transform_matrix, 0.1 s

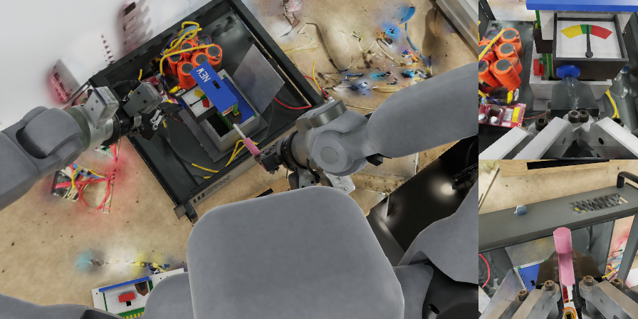R 324 -57 193, 27 34 -90, -44 88 20, 13. L 450 81 206, 33 -69 -65, -90 -43 0, 0. Camera 4 45 1293, 28 -5 -96, -19 -98 0
right matrix: -0.858 -0.437 0.271 0.324 -0.341 0.878 0.336 -0.057 -0.385 0.195 -0.902 0.193; gripper: 0.013
left matrix: 0.275 -0.904 0.328 0.450 -0.586 -0.428 -0.688 0.081 0.762 -0.003 -0.648 0.206; gripper: 0.000

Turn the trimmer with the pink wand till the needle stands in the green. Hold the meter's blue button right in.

right matrix: -0.869 -0.454 0.199 0.299 -0.335 0.833 0.440 -0.072 -0.365 0.316 -0.876 0.173; gripper: 0.000
